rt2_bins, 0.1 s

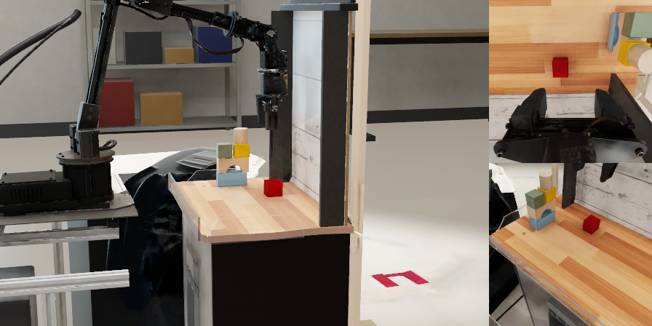R 349 47 145, 2 2 -100, 3 100 2, 55. Camera -47 -1340 357, 24 95 -20, 97 -24 -1

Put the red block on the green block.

0 129 126 119 128 128 129 0
